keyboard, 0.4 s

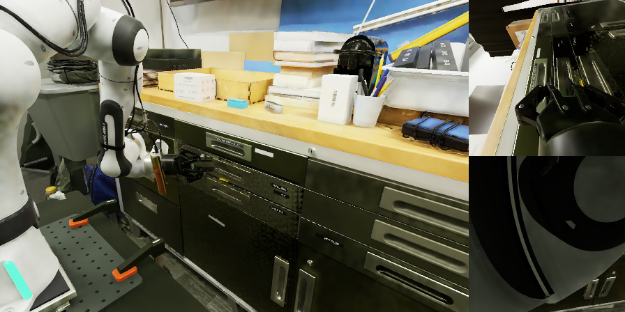R -78 372 837, 99 -8 -15, 10 99 8, 36. Camera 535, 1 38 93, 100 -1 0

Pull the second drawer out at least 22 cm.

> d5 w6 x1
